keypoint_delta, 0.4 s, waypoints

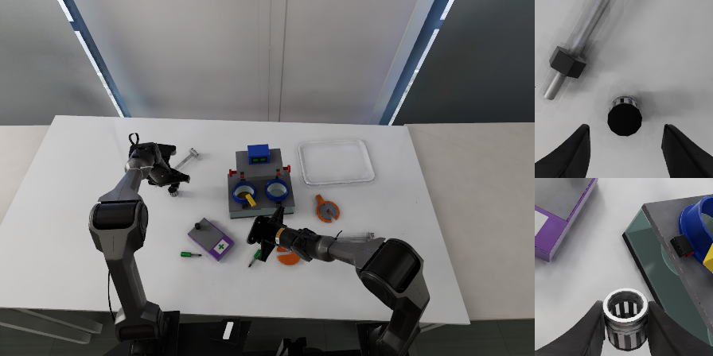R -19 899 403, -54 68 50, 34 -36 87, 29. L -313 892 558, 2 98 19, 99 1 -14, 53. Camera 960, 1 84 55, 100 -1 0

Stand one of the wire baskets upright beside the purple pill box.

R497518484469450524476475498 L499501500496500500505501498
